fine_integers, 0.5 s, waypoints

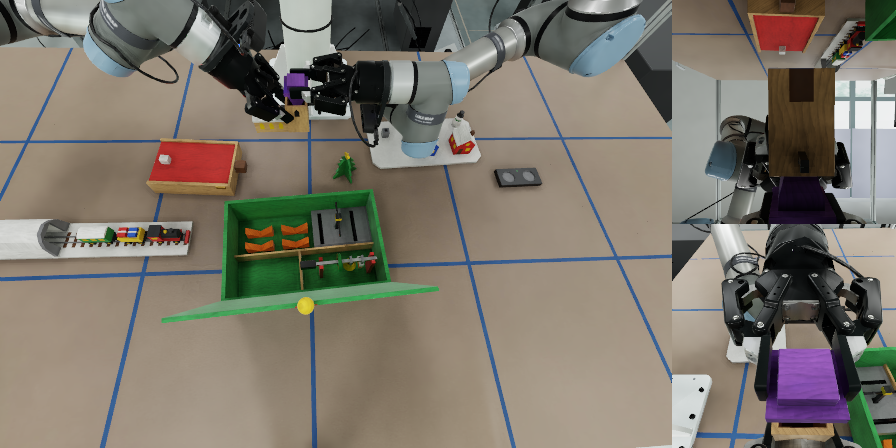R 330 -44 246, 0 65 -76, 100 -1 -1, 45. L 331 -23 308, 0 -100 -1, 100 0 0, 46. Camera 804 7 707, -41 7 -91, 6 100 5
32973,-4413,24571,-18217,-18050,-6603,4490,33057,-2310,30818,12170,12166,-12060,4644

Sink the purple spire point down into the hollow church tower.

33036,-4342,24563,-18107,-18216,-6527,477,33046,-2509,29618,12107,12148,-12116,669
